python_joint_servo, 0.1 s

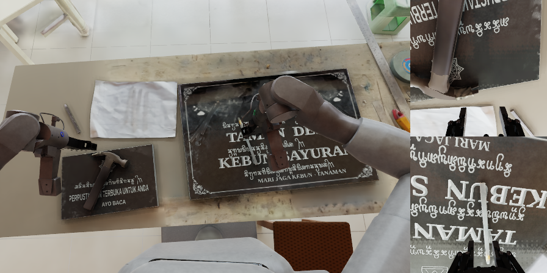R joints 70 48 -84 -102 -20 -47 80, 367 -166 71, -1 6 -100, -16 98 6, 28. L joints -102 77 121 -104 53 -59 -36, 360 370 74, 9 -2 -100, 11 99 -1, 50. Camera 156 -17 855, 26 0 -96, -6 -100 -2
right.servo_j([1.216, 0.840, -1.472, -1.779, -0.346, -0.825, 1.389])
right.gripper.move(0.028)
left.servo_j([-1.783, 1.337, 2.104, -1.807, 0.927, -1.036, -0.620])
left.gripper.move(0.050)

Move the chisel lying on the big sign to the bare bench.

right.servo_j([1.272, 0.795, -1.564, -1.776, -0.378, -0.823, 1.372])
left.servo_j([-1.785, 1.397, 2.099, -1.923, 1.017, -1.051, -0.581])
